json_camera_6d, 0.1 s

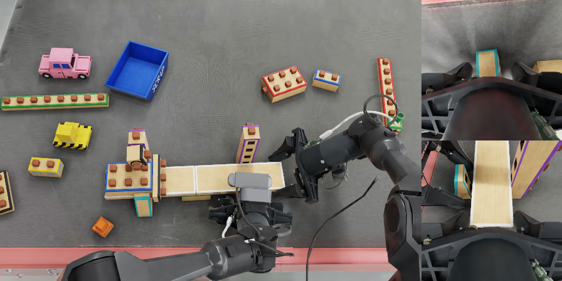R 148 77 872, -65 39 65, -7 -88 47, 63. L 78 137 854, 1 -16 99, -100 -8 -1, 58. Camera 840, 3 -46 -88
{"right": {"position": [0.148, 0.077, 0.872], "rotation": [-0.754, -0.260, -0.603, -0.069, -0.882, 0.467], "gripper": 0.063}, "left": {"position": [0.078, 0.137, 0.854], "rotation": [-0.080, 0.984, 0.161, -0.997, -0.080, -0.006], "gripper": 0.058}}

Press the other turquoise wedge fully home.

{"right": {"position": [0.148, 0.077, 0.872], "rotation": [-0.755, -0.259, -0.603, -0.071, -0.881, 0.467], "gripper": 0.023}, "left": {"position": [0.081, 0.139, 0.852], "rotation": [-0.082, 0.984, 0.156, -0.996, -0.084, 0.002], "gripper": 0.057}}
